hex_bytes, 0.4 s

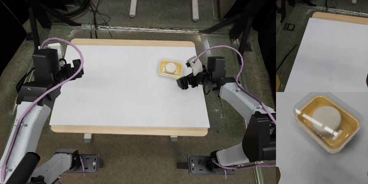R 256 742 418, -41 72 56, 83 4 55, 94. L -283 578 365, -16 62 76, 98 1 20, 94. Camera 854, 2 92 40, 100 -2 0

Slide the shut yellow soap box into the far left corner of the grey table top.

66C845ACD7DA8D37C9000800800800800800800000
